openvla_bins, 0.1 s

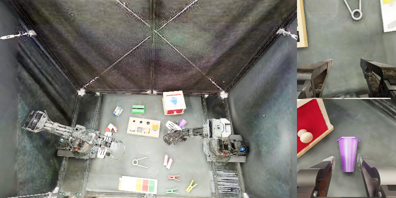R 232 190 1226, 45 -17 87, 76 58 -28, 42. L -226 314 1062, 34 48 81, -24 88 -42, 53. Camera 1239, -1 -44 -90

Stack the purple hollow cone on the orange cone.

128 128 129 128 128 128 204 128 128 128 128 128 128 255
